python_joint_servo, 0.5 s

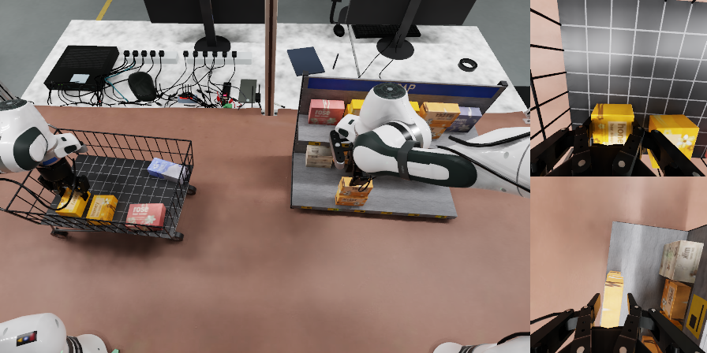R joints 7 11 21 -116 -4 126 -66, 518 -257 197, 0 2 -100, 99 10 0, 49. L joints 19 2 -8 -134 4 127 10, 452 631 151, -17 1 -99, -4 -100 0, 60. Camera -6 10 1011, 54 1 -84, 2 -100 0
right.servo_j([0.120, 0.200, 0.367, -2.017, -0.077, 2.206, -1.145])
right.gripper.move(0.049)
left.servo_j([0.327, 0.039, -0.143, -2.333, 0.073, 2.214, 0.168])
left.gripper.move(0.060)

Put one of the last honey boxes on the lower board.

right.servo_j([0.110, 0.048, 0.392, -2.215, -0.089, 2.298, -1.464])
right.gripper.move(0.035)
left.servo_j([0.320, -0.035, -0.151, -2.274, 0.019, 2.075, 0.175])
left.gripper.move(0.020)
